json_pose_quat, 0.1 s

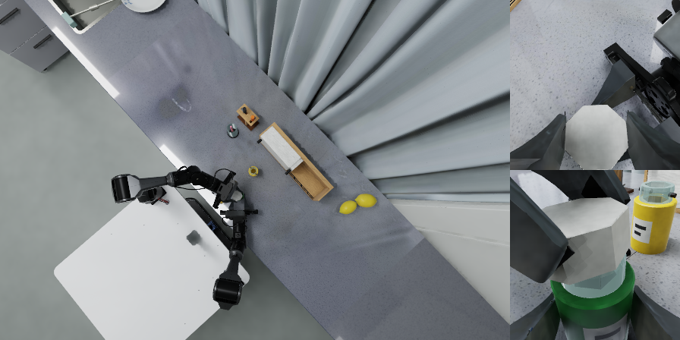R 303 -6 31, 63 74 -23, 76 -65 0, 44. L 302 3 93, 28 -72 -64, -93 -36 0, 43. Camera 358 -55 1299, 6 7 -100, 75 -66 0
{"right": {"position": [0.303, -0.006, 0.031], "rotation": [0.260, -0.713, -0.329, -0.562], "gripper": 0.044}, "left": {"position": [0.302, 0.003, 0.093], "rotation": [0.242, 0.747, -0.510, 0.351], "gripper": 0.043}}

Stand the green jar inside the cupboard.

{"right": {"gripper": 0.000}, "left": {"position": [0.308, -0.001, 0.089], "rotation": [0.238, 0.753, -0.505, 0.349], "gripper": 0.000}}
